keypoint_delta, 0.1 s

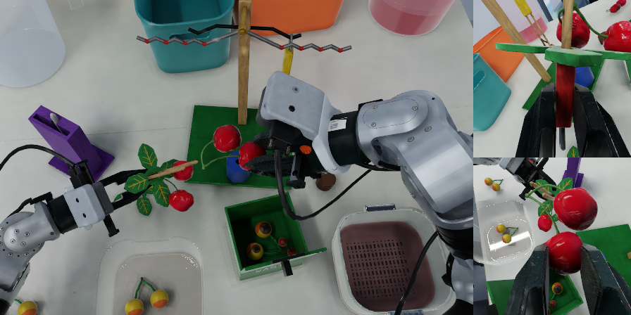R 19 410 211, -76 62 17, 22 1 98, 21. L -129 544 244, 85 13 51, 39 49 -78, 12. Camera 682, 0 89 45, 100 0 0

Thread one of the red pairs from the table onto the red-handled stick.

R489511499502499505500500496 L500500500495494509504506491
